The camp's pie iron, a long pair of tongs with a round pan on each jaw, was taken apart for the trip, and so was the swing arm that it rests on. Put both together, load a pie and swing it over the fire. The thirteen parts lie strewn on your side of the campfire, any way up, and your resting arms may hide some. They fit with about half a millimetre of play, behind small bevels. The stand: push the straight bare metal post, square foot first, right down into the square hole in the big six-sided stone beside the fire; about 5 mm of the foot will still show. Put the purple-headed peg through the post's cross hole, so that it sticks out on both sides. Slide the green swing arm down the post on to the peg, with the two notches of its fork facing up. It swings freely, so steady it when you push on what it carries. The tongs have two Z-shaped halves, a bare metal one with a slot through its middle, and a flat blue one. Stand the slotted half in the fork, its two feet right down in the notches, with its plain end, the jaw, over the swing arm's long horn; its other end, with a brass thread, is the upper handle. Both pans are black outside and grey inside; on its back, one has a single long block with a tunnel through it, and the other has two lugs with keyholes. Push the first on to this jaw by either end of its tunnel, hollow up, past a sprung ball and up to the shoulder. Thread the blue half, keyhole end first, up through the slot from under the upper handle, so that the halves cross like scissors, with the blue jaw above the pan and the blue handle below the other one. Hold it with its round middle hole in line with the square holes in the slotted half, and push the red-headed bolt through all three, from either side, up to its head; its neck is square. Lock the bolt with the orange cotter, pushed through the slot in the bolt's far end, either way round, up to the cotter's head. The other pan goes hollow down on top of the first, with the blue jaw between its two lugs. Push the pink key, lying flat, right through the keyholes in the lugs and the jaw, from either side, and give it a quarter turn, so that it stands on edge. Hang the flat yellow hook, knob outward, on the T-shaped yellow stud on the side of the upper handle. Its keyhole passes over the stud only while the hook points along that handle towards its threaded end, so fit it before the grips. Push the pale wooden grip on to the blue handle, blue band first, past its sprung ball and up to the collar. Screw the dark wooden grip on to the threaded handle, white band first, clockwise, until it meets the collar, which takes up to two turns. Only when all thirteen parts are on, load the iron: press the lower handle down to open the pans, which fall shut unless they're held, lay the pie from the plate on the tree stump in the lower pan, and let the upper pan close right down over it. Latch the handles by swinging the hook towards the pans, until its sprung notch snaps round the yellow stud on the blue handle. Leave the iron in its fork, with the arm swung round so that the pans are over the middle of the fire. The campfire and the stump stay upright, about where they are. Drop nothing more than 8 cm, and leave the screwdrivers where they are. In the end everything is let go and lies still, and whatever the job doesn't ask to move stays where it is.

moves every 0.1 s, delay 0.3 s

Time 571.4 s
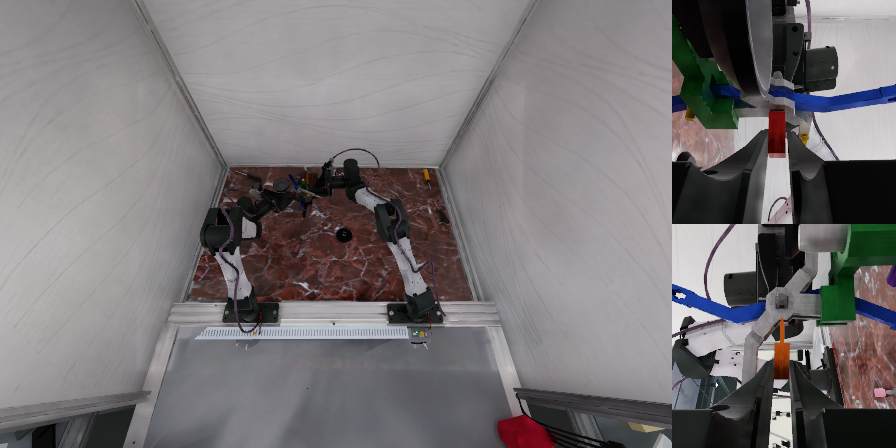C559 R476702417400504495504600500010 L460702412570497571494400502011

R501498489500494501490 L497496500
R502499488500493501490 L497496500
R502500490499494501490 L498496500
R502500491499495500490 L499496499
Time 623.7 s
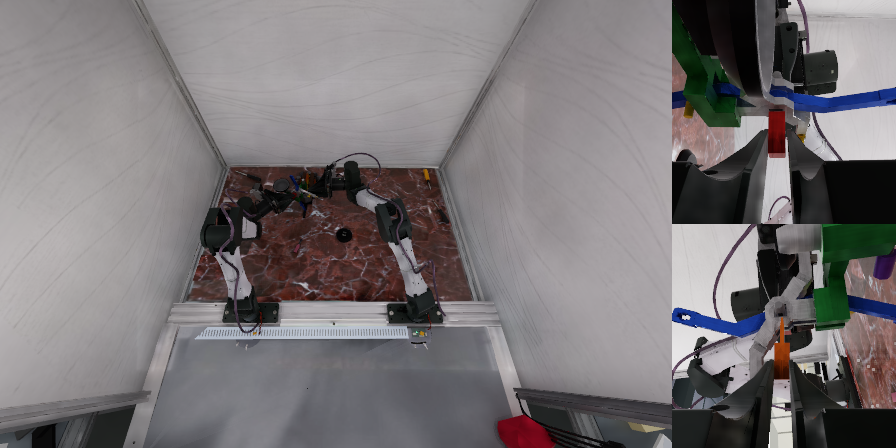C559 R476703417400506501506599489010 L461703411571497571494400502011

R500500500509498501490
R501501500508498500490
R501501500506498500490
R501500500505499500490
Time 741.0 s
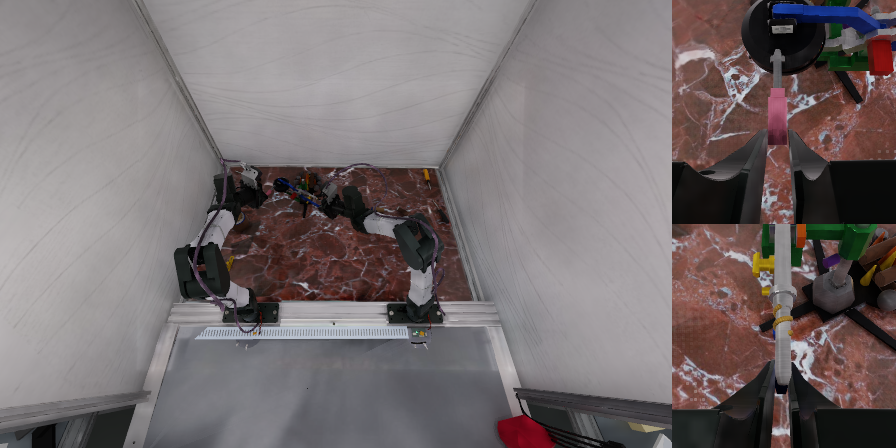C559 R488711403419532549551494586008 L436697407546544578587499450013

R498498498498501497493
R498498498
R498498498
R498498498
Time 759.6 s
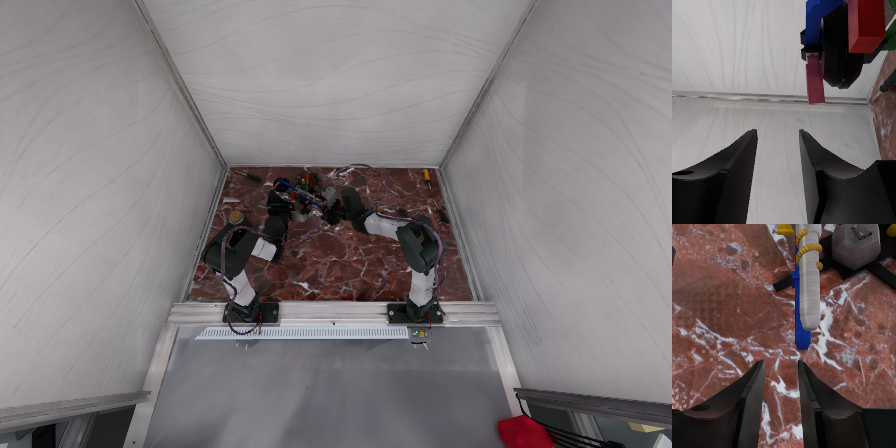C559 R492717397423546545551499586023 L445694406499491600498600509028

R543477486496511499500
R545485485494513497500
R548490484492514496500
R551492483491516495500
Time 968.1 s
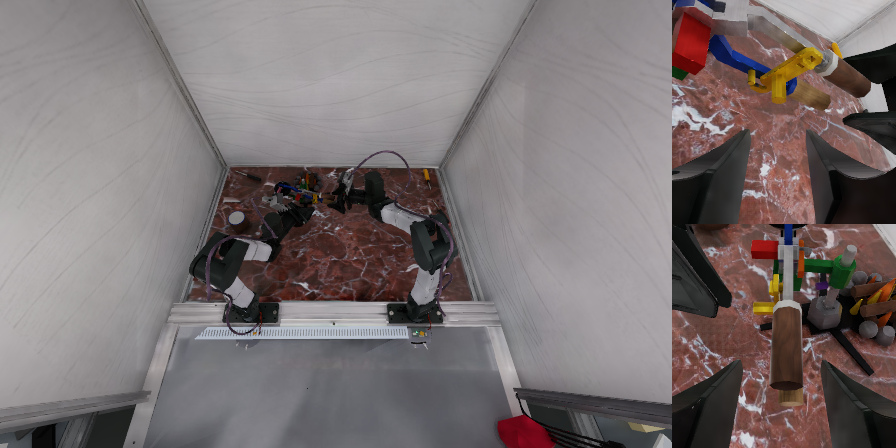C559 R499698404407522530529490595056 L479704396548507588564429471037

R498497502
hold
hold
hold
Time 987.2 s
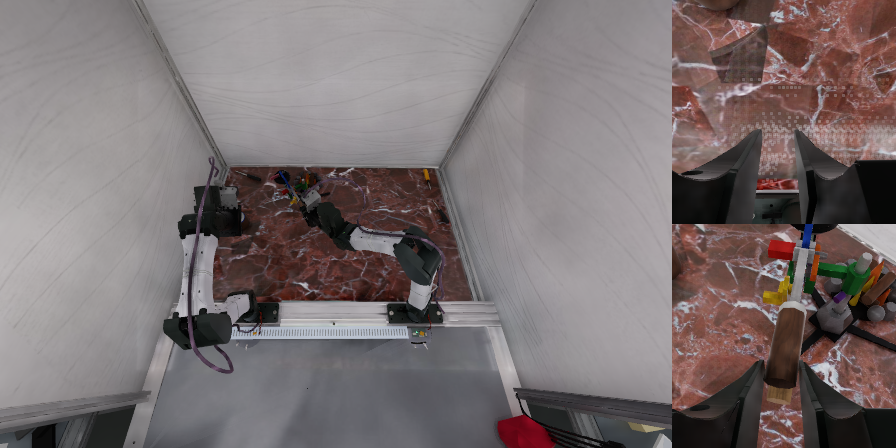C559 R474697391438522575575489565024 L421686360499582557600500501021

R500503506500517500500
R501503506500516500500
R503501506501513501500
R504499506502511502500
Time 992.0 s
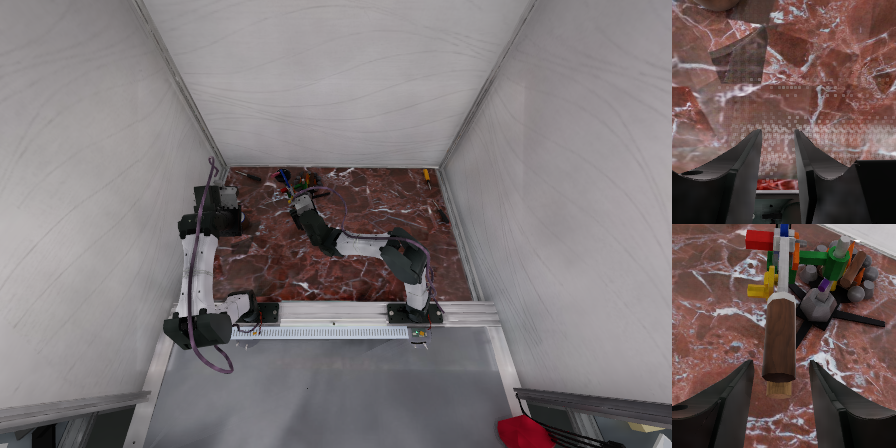C559 R472700389457523587587487547039 L421686361499582558600500501021

R523482491501486505474
R522486494501482504500
R521485497501479505500
R519483495501476506500
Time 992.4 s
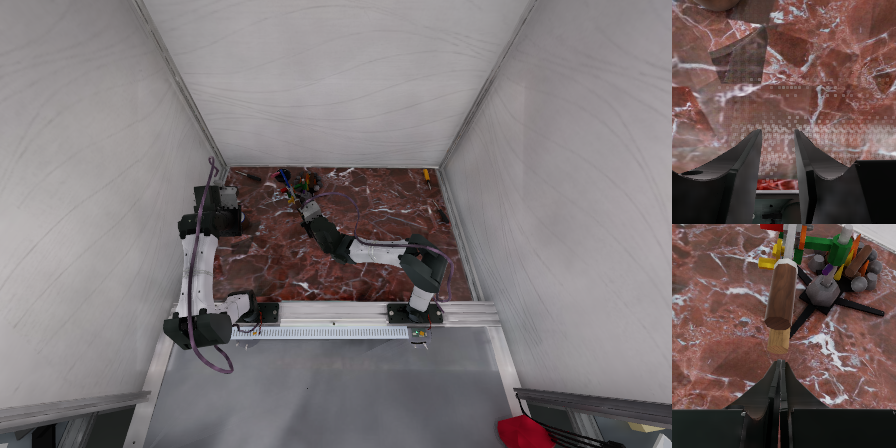C559 R479696380448522583582488555000 L421686361499582558600500501021

R517486492500474505500
R517490488499473504500
R514492487499472504500
R512494487498471503500
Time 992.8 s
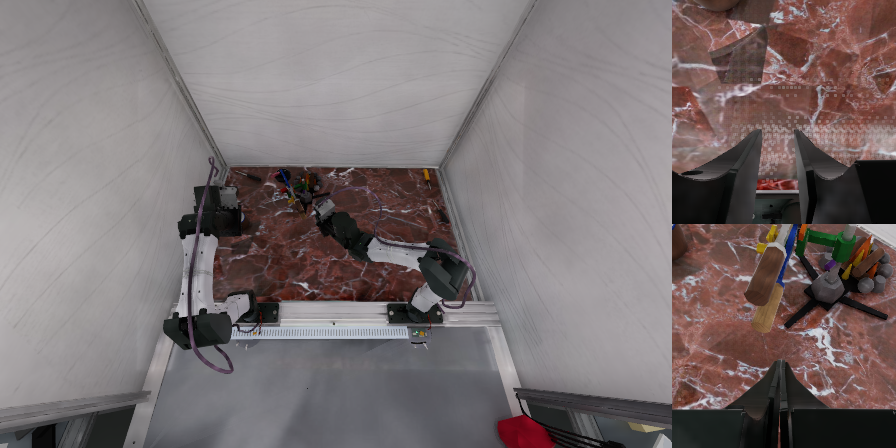C559 R487694380435523572572490568000 L421686361499582558600500501021

R502492496500470505500
R494490504503469506500
R485498512503469506500
R478504520503468506500
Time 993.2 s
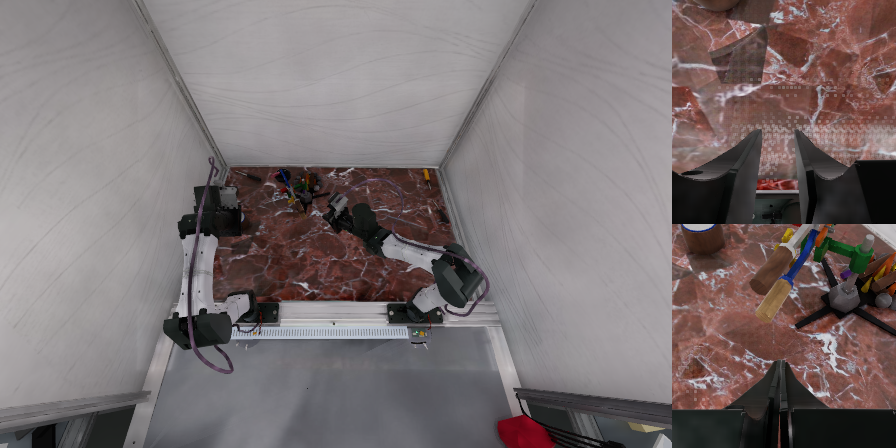C559 R494691379420520556556494583000 L421686361499582558600500501021

R475511523503468506500
R476514524503468506500
R479516523501469506500
R482515520500471505500
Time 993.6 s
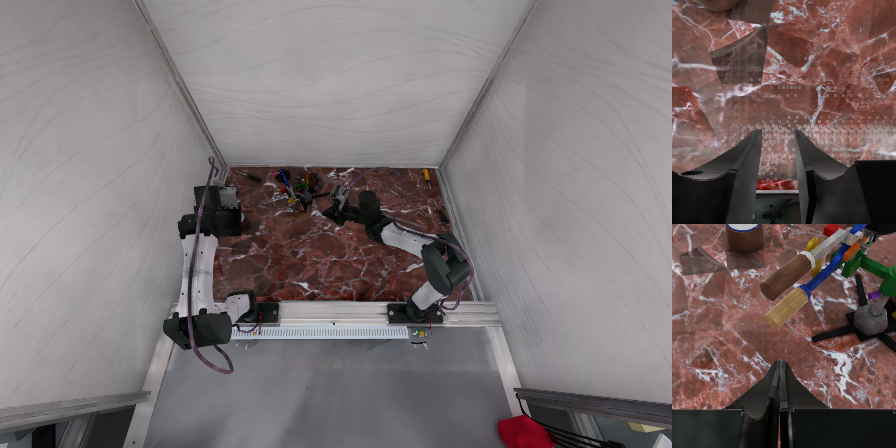C559 R490695386406517530530498595000 L421686361499582558600500501021

R488512514500477504500
R491511510500480503500
R493512507499482502500
R494513509498484501500
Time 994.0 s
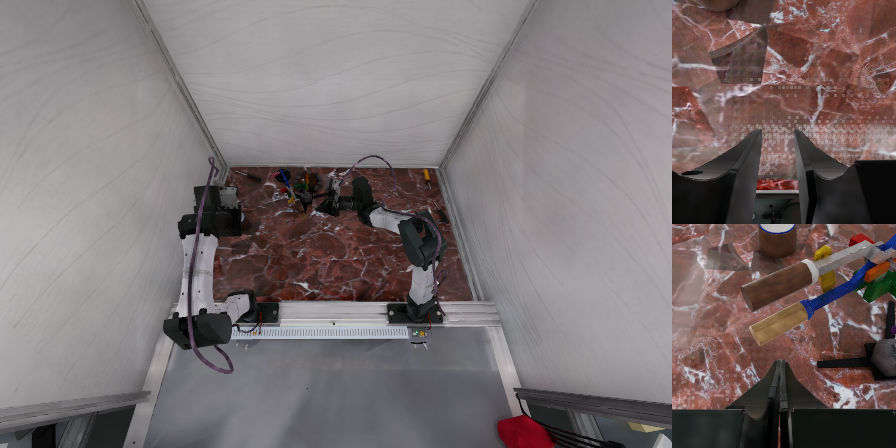C559 R484700393401513508508499600000 L421686361499582558600500501021

R497515509497487500500
R500516507496490500500
R500514505496492500500
R500513506496494500500
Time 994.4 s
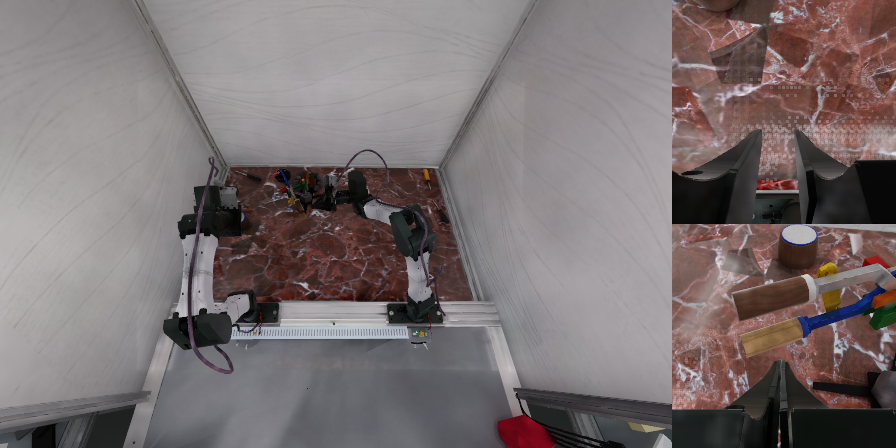C559 R481701396401510492491496600000 L421686361499582558600500501021

R499512507496495500500
R499512508497495500500
R500512508497496499500
R502511506496497499500
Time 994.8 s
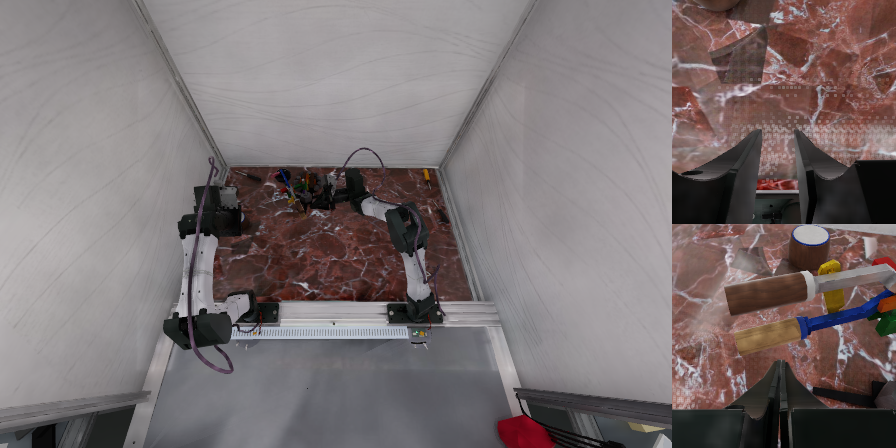C559 R479703398402509484484496599000 L421686361499582558600500501021

R503510504496498498500
R504509503496499499500
R504509504496499499500
R504509504496499499500
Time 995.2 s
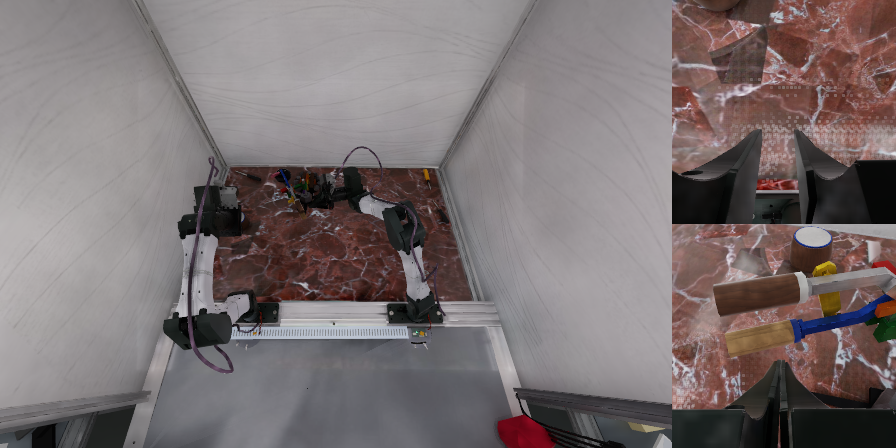C559 R478704399402508481481496598000 L421686361499582558600500501021

R504509504496499499500
R504508504497500499500
R503506502497500499500
R502502500
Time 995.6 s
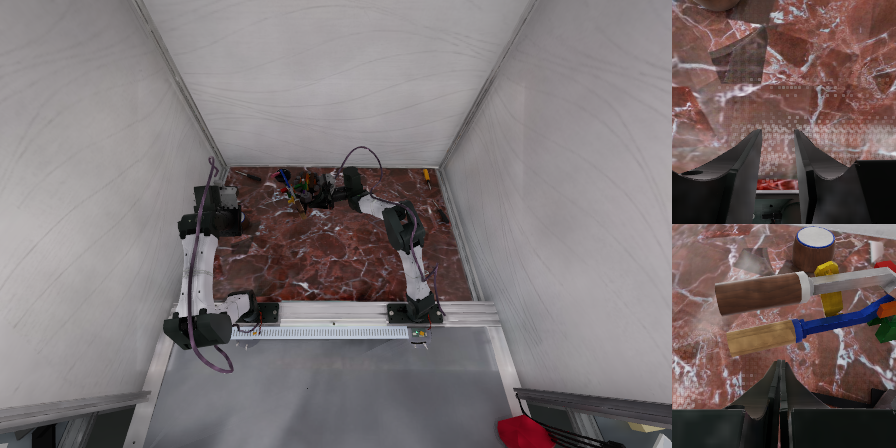C559 R478705399402508480480496598000 L421686361499582558600500501021

hold
hold
hold
hold
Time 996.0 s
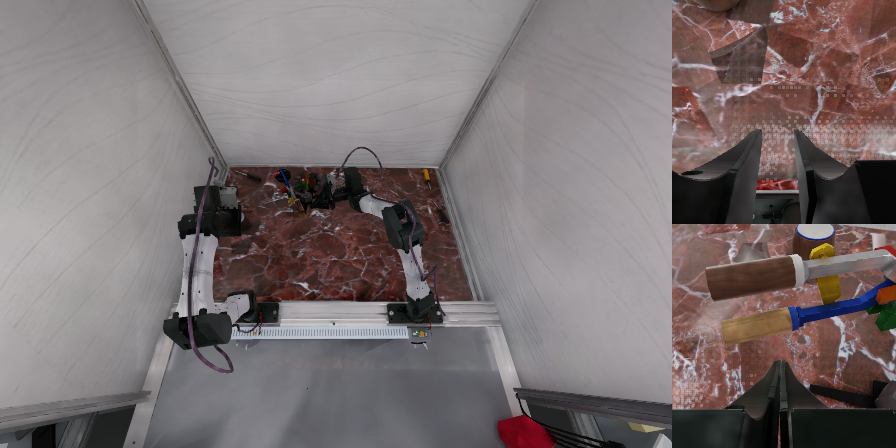C559 R479707400402508480480499598000 L421686361499582558600500501021

R492498499500501500500
R485497498501502500500
R481498497
R480500498
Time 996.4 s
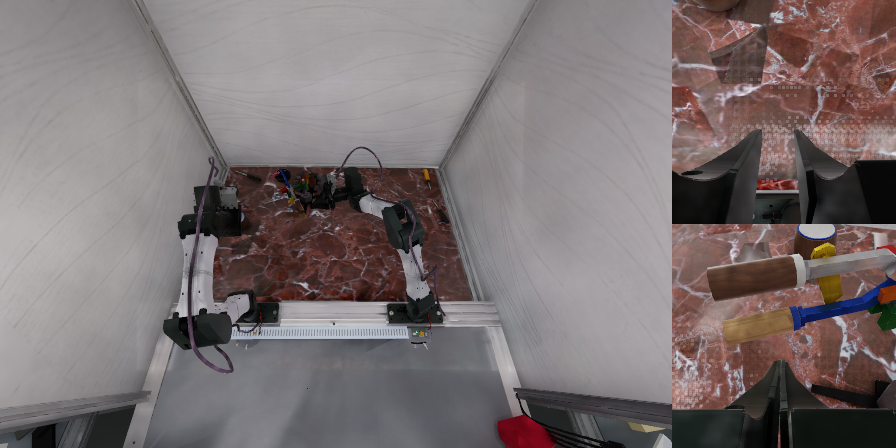C559 R479707400402508480480499598000 L421686361499582558600500501021

R478501496
R479501496
R481500497
R481498497502502501500
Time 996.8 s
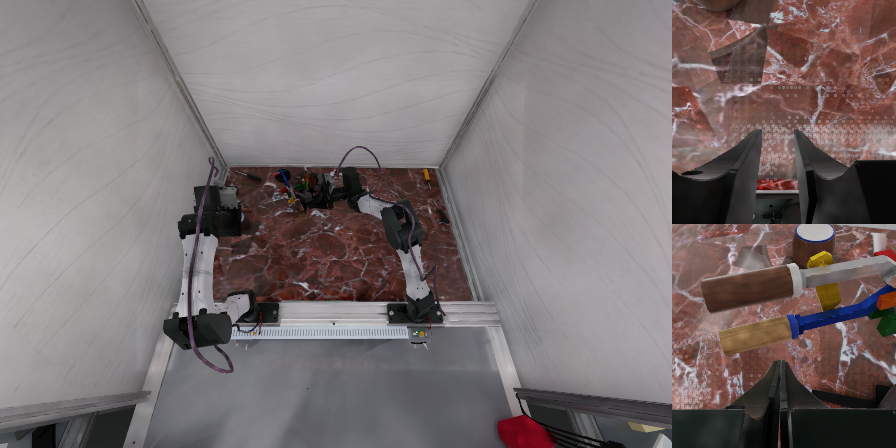C559 R476706399402509481481501598000 L421686361499582558600500501021

R475498496502508501500
R468498494501514501500
R460497500502518502500
R457496505502520503500
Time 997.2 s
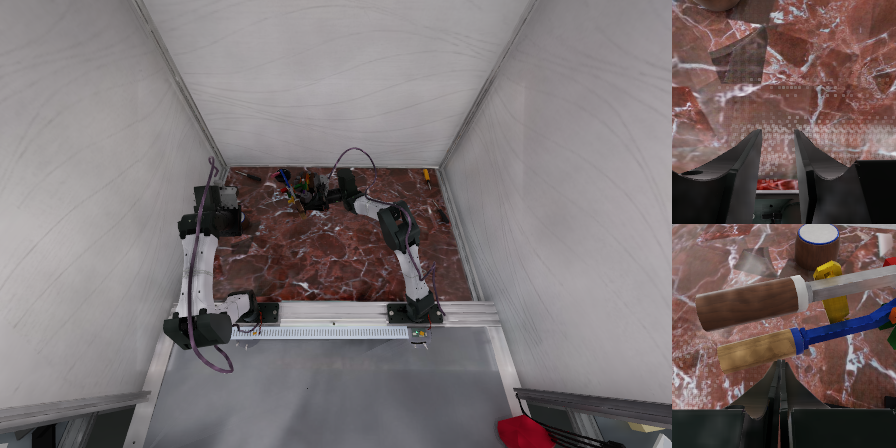C559 R472707398402509481481502598000 L421686361499582558600500501021

R457492510503521503500
R458493512503521504500
R462495514502521502500
R465498515501521501500
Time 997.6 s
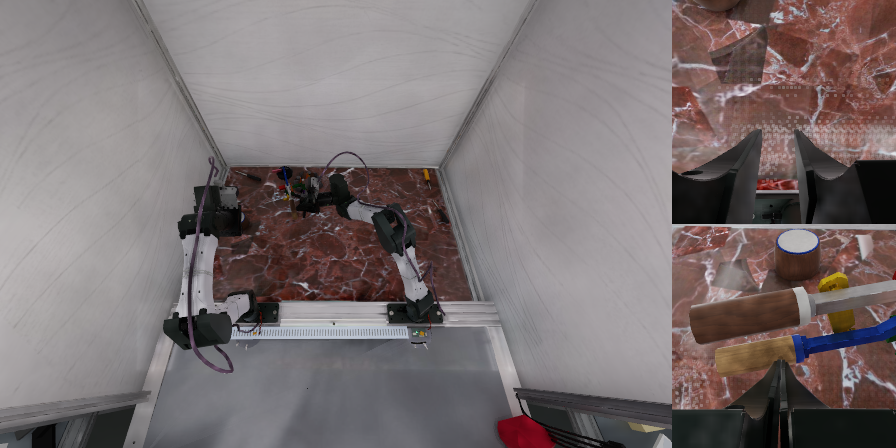C559 R463708398401510495495502600000 L421686361499582558600500501021

R468497517501521501500
R469497517500520501500
R471497518501520501500
R474497519501519501500
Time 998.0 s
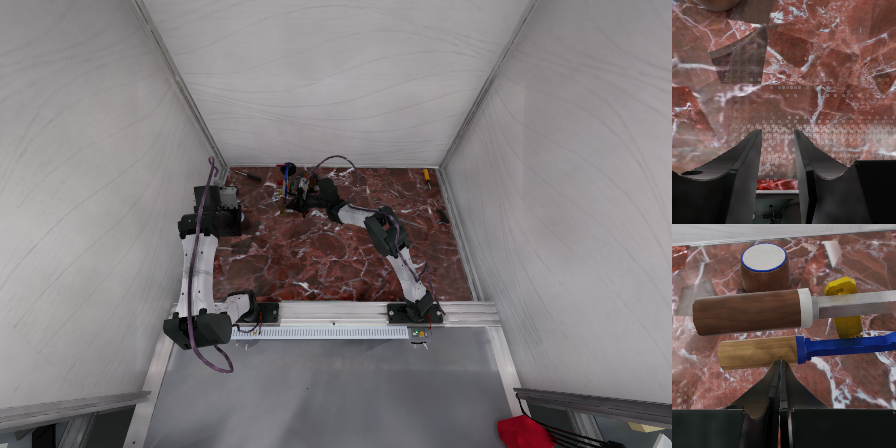C559 R453708402401510512512502599000 L421686361499582558600500501021

R477497518501518501500
R478498518500517501500
R481499517500517501500
R482499518500517501500
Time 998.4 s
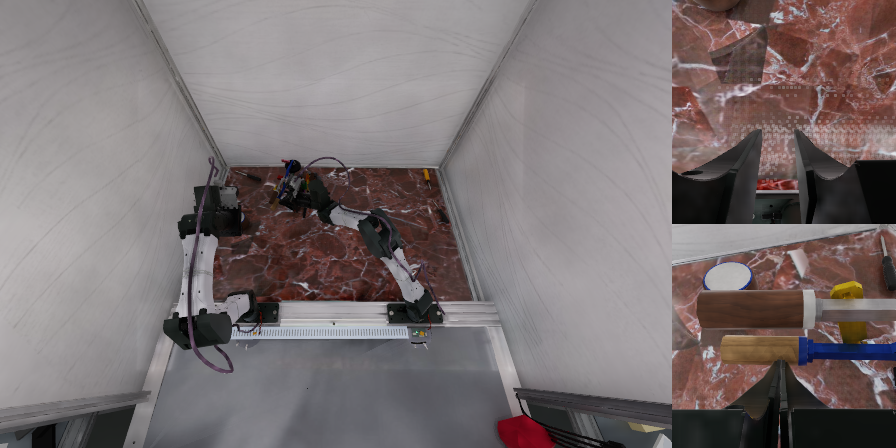C559 R445708407404509528528502596000 L421686361499582558600500501021

R484499517501516501500
R485498517501516500500
R488499517501515500500
R489498516501514500500
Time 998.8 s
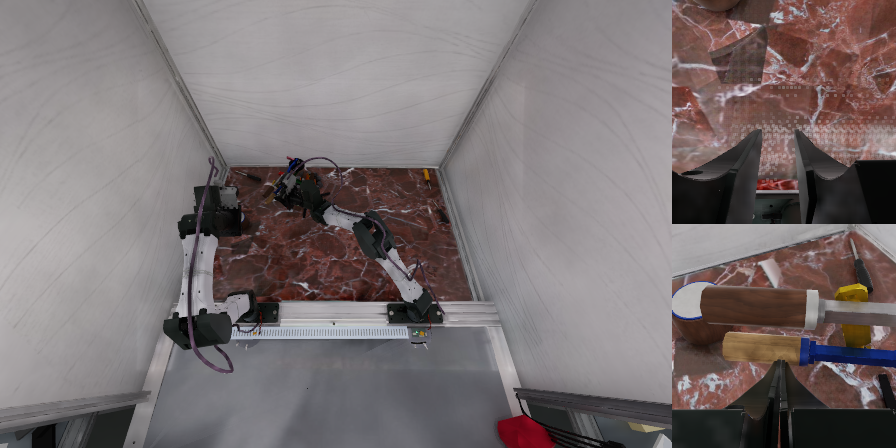C559 R440708413409509541541502591000 L421686361499582558600500501021

R491498516501514501500
R491498515501514501500
R493498515501513501500
R494498513501512501500
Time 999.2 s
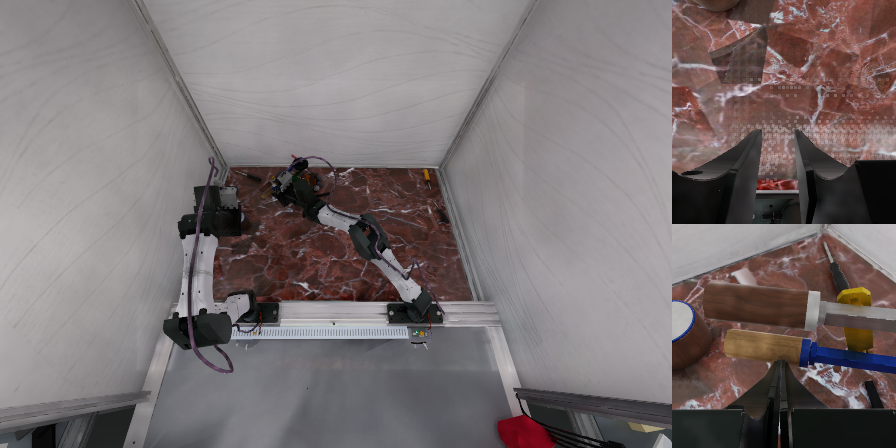C559 R437708419415510551552502586000 L421686361499582558600500501021

R496498509501510501500
R496498507501509500500
R497497507501509500500
R497497508501508501500
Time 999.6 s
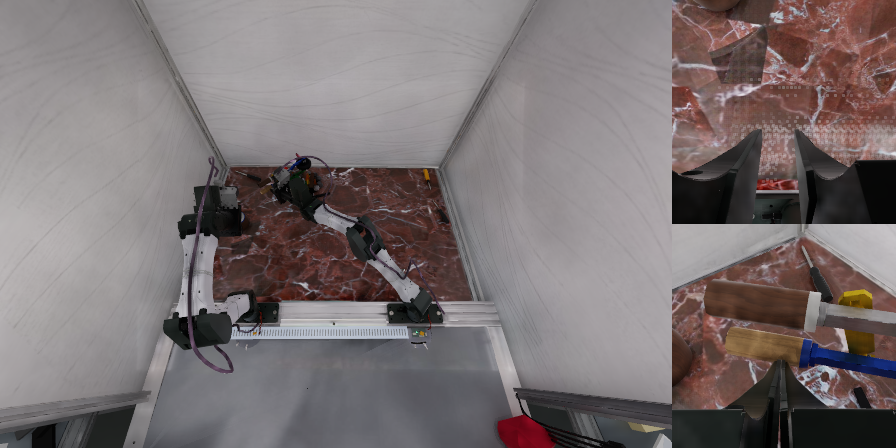C559 R435708424420509559559502580000 L421686361499582558600500501021

R499497507502506500500
R502497507503504500500
R503496505503503499500
R502496504503503500500
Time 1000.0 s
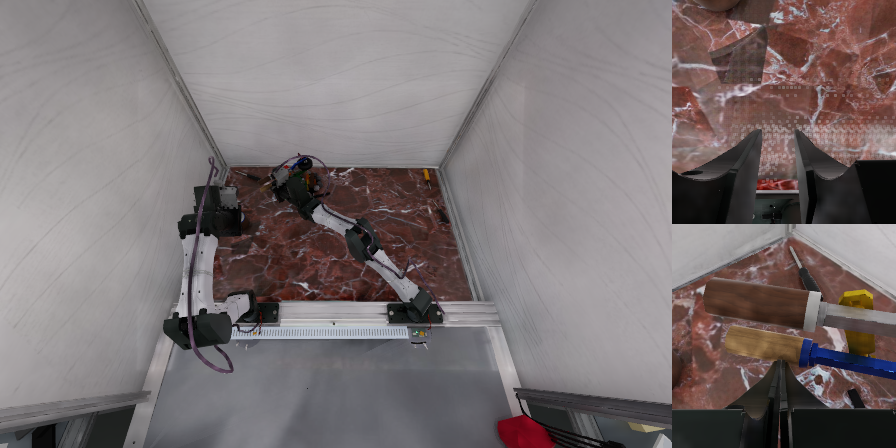C559 R434708426423510563563502577000 L421686361499582558600500501021

R502496504503503500500
R501495503504502500500
R501494504504502500500
R501494503504502500500
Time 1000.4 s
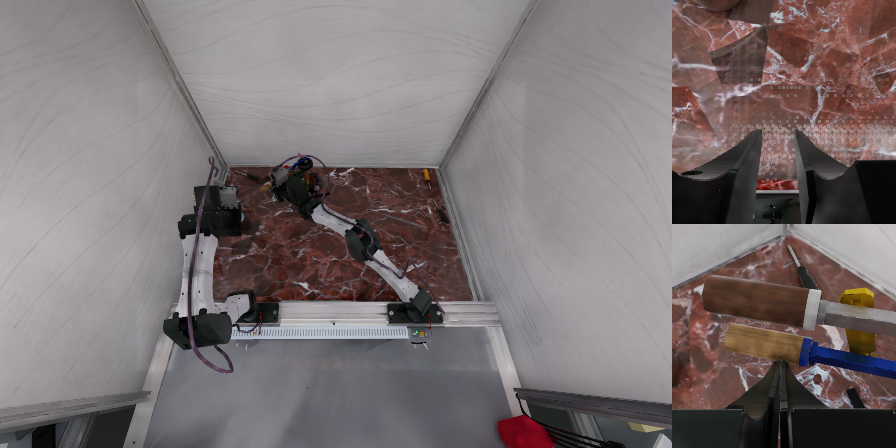C559 R434709427423511563564502577000 L421686361499582558600500501021

R501494503504502501500
R501495504503503501500
R501494504503502501500
R501495503502502502500
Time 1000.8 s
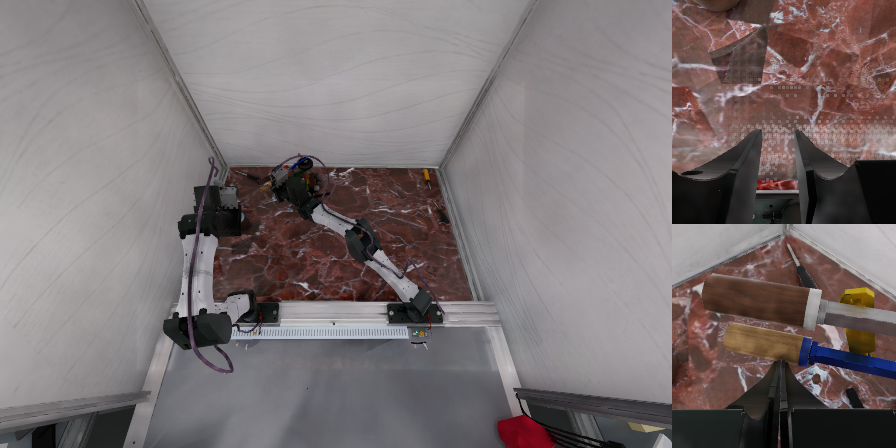C559 R434709427423511563564501577000 L421686361499582558600500501021

R500495501
R500495501
R499497500
hold
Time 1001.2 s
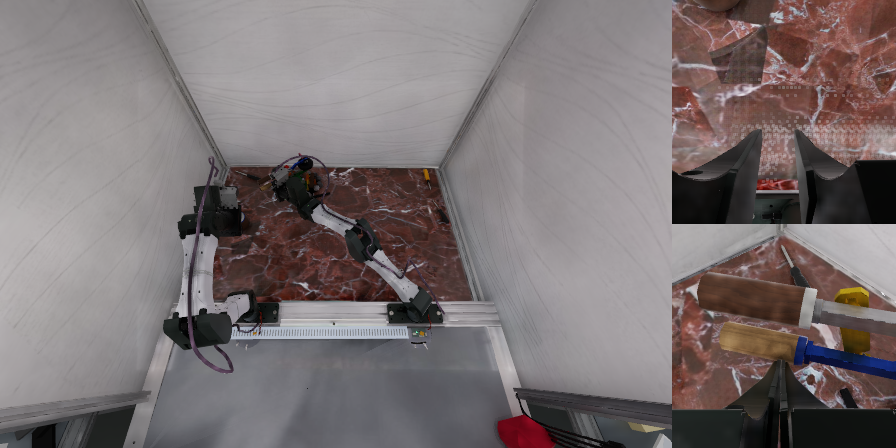C559 R435708428425510565565499576000 L421686361499582558600500501021

hold
hold
R499501498
R499501498
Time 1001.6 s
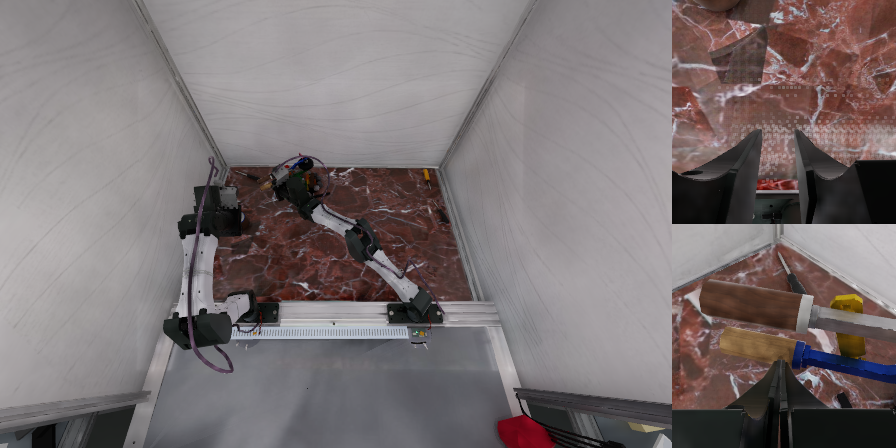C559 R435707428425508566566499575000 L421686361499582558600500501021

R499501498
R499501498
R499502498
R499502498
R500502499
R499502498
R500502499
R500501498
R500501499
hold
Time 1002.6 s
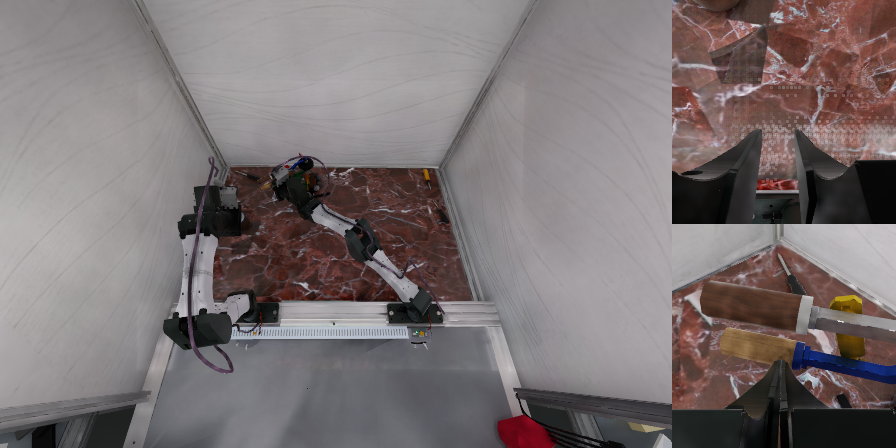C559 R435707428425508566566499575000 L421686361499582558600500501021

R499497499
R500497499
R502495498
R504492495501500501500
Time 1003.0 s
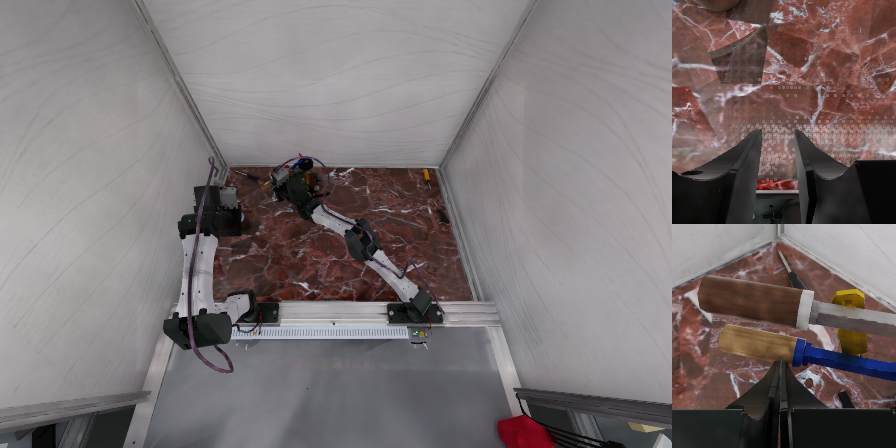C559 R435708428425509566566499575000 L421686361499582558600500501021

R507491493
R508480492503500502500
R506460490506501506500
R503446489508501508500
R509441485509501509500
R514443482508502509500
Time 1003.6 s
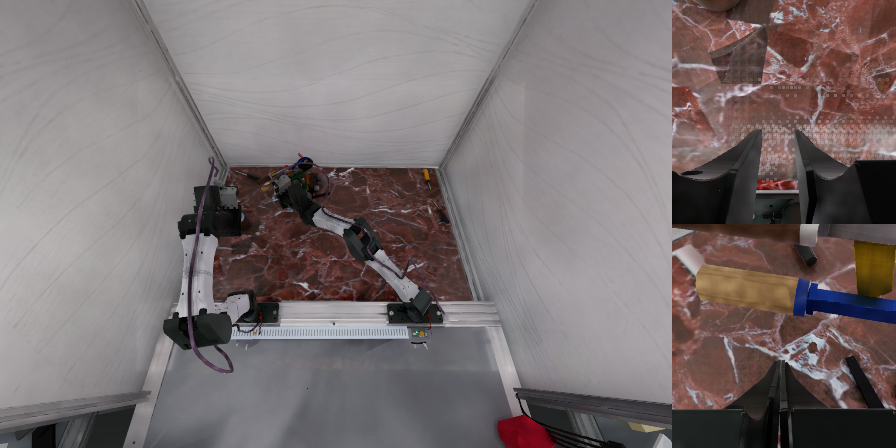C559 R438720426426518565566500575000 L421686361499582558600500501021

R526445485508503508500
R533442490508505508500
R534441496508505508500
R541435494508504509500
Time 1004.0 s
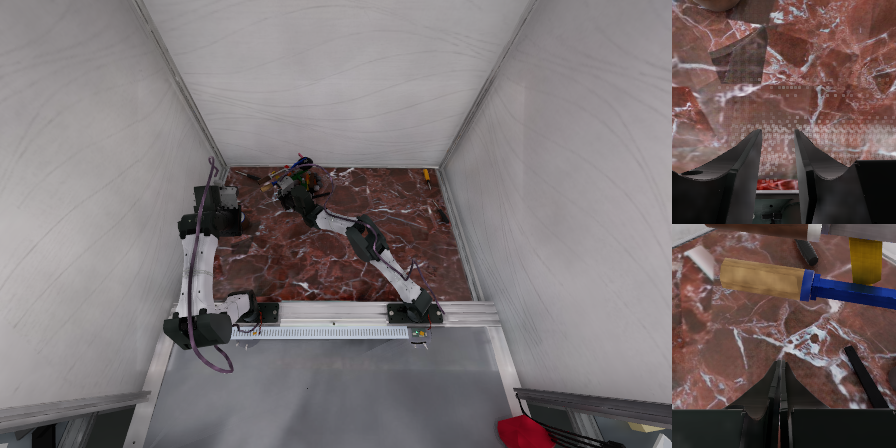C559 R442716420425516565565499576000 L421686361499582558600500501021

R546432490508503509500
R556431488508504508500
R541439495508503508500
R540438494508503508500
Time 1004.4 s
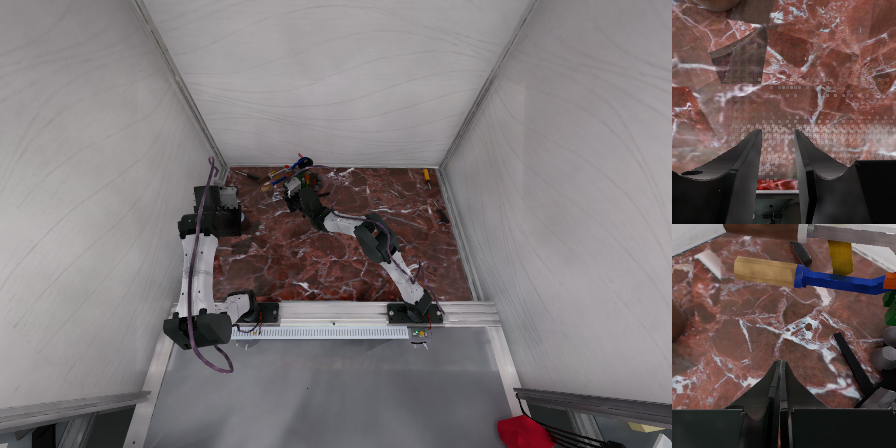C559 R451708414426514566566499575000 L421686361499582558600500501021

R537450493506503506500
R544464487503503502500
R543465490502503502500
R546459490503504502500
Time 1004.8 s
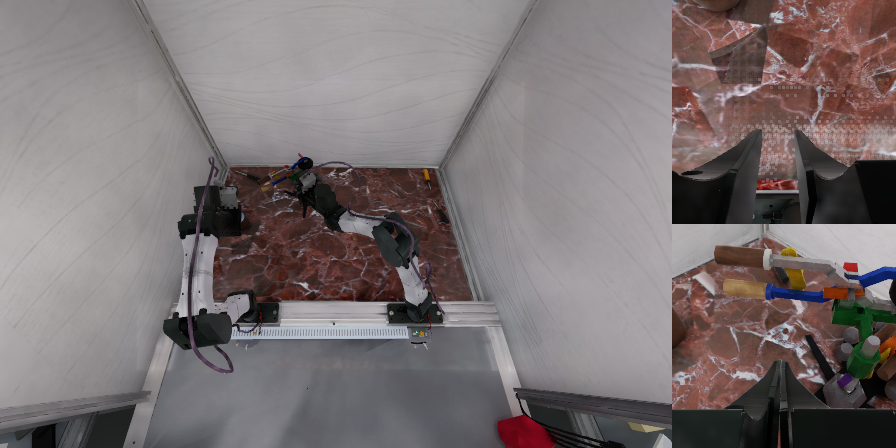C559 R464694411428507569569499573000 L421686361499582558600500501021

R548457488503504502500
R546462487502503502500
R542466489502503502500
R531472494502502502500
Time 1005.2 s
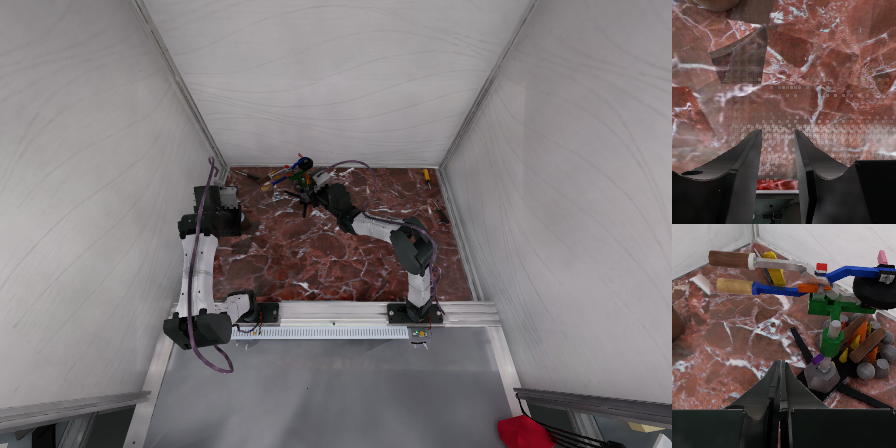C559 R477685407430505571571499571000 L421686361499582558600500501021

R523480497501502501500
R514490499
R509497500
R507500500
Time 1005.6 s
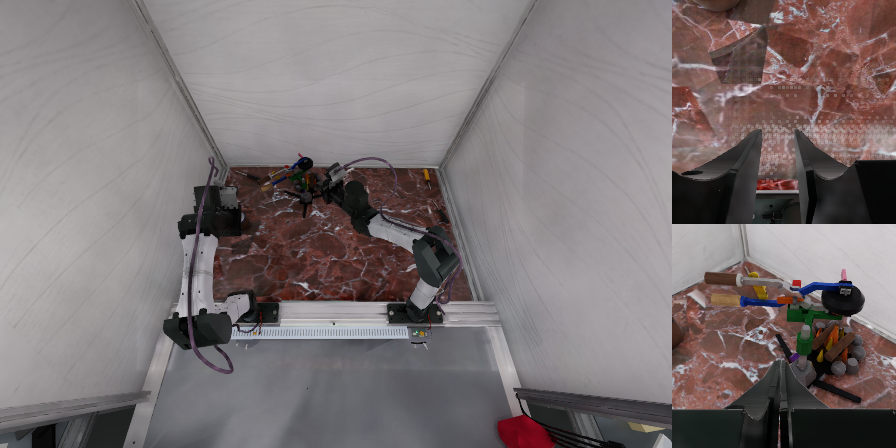C559 R488673404431500573573499569000 L421686361499582558600500501021

R507500500
R507499500
R507499500
R506498500
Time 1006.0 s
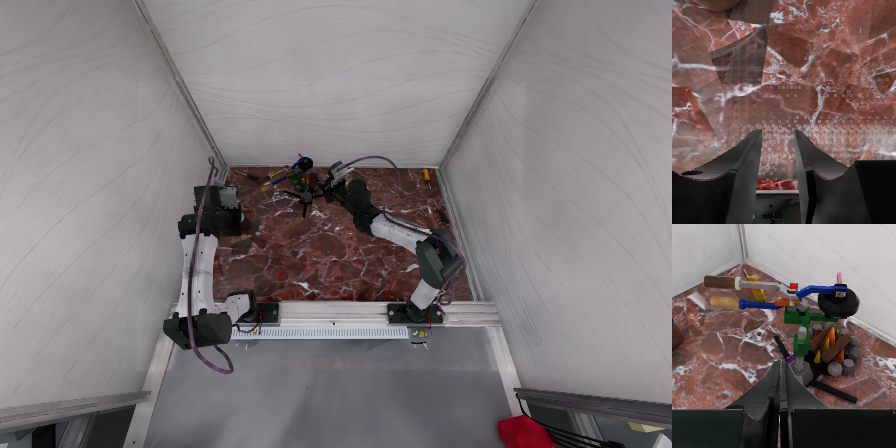C559 R489672404432500573573500568000 L421686361499582558600500501021

R504496500
R502497500
hold
hold
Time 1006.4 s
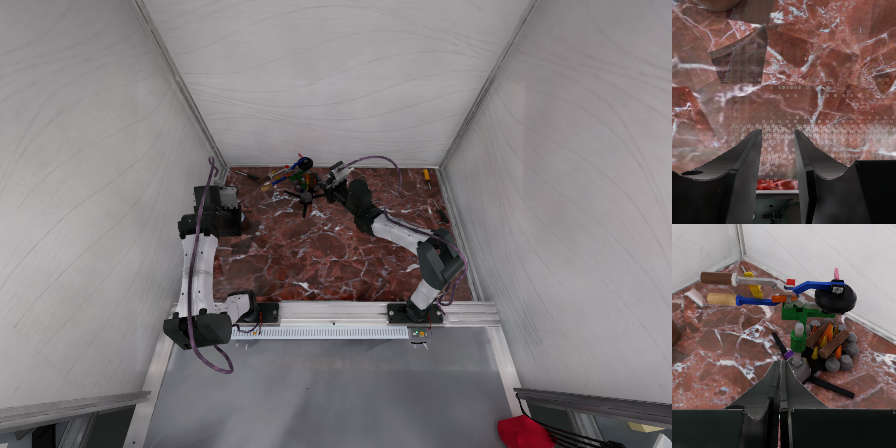C559 R491672404432501573573500568000 L421686361499582558600500501021

hold
hold
R507501492500500500540 L500500500500500500540
R515501483500500500540 L500501500500500500540
R520500477501500500540 L500500500500500500540
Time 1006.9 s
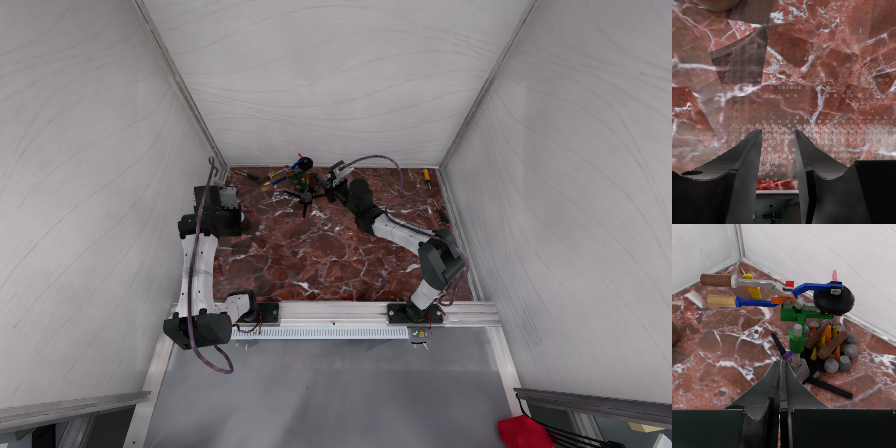C559 R491672404432500574574500568000 L421686361499582558600500501021

R520493478502500501540 L500500500500500500529
R516491483502500501540 L500500500500500500524
R509496490502500501533 L500500500500500500512
R507501493501500500511
